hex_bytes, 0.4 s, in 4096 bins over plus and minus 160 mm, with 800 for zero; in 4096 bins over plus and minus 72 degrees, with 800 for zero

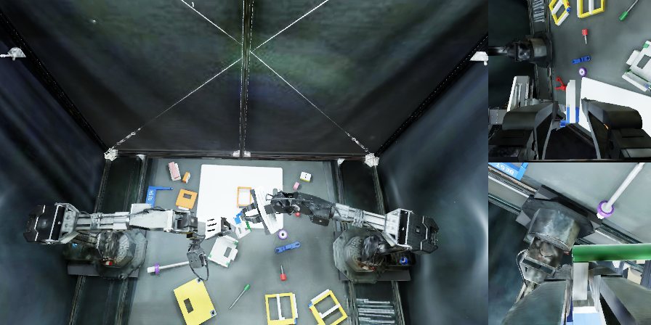R 17 991 263, -70 72 0, 35 34 -87, 9. L -23 948 206, 70 71 1, -71 70 0, 29. Camera 1254, 2 91 42, 100 -3 0

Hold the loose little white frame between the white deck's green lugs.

7F8809802800800800FFF7EB82F83980080080088E
